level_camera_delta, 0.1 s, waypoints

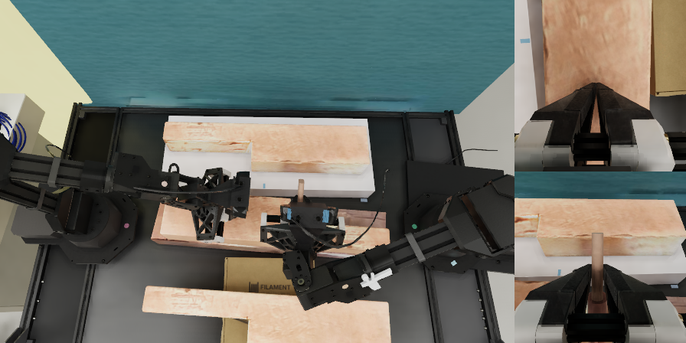R 86 665 191, 7 47 88, 100 -3 -6, 10. L -53 754 183, 49 87 -4, -7 0 -100, 0. Camera 915, 0 94 35, 100 0 0

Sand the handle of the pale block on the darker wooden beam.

R536489499499501504490 L494510500501500505500
